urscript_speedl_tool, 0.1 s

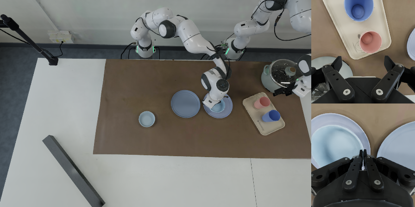R 386 1205 367, 8 100 -2, -100 7 -6, 5. L 829 1092 402, -10 100 0, -99 -10 -5, 88. Camera 1300, 0 95 30, 100 0 0

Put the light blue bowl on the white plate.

speedl(in_tool([-0.013, -0.017, 0.006, 0.00, 0.00, 0.00]), a=5) # right
rq_move(254) # right
speedl(in_tool([0.000, 0.000, 0.000, 0.00, 0.00, 0.00]), a=5) # left
rq_move(0) # left
